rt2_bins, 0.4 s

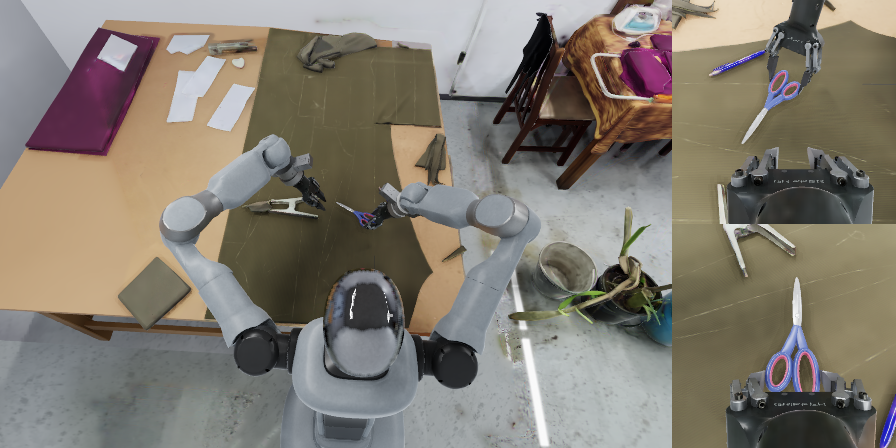R 562 -51 39, 23 44 -87, 88 -47 0, 66. L 551 113 152, 0 -50 -86, -100 -1 0, 36. Camera -182 39 1267, 51 2 -86, 5 -100 1

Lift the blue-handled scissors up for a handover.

0 128 128 137 128 128 128 195 128 128 128 128 128 128 163
